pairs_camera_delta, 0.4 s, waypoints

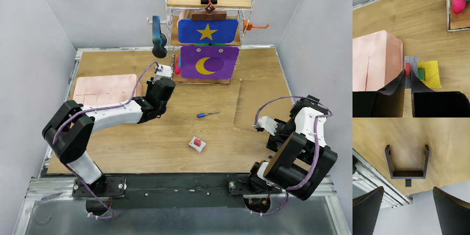R 434 118 825, 2 49 87, 44 -79 43, 82. L -101 -120 893, -15 -61 77, 95 12 28, 7. Camera 861, -2 -49 -87

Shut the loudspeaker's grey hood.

R: position x=+0 y=+0 z=+0 rotation rx=+0.0 ry=+0.0 rz=-0.1 grip=-1 | L: position x=+23 y=+5 z=+10 rotation rx=-1.2 ry=-20.3 rz=+11.0 grip=-7
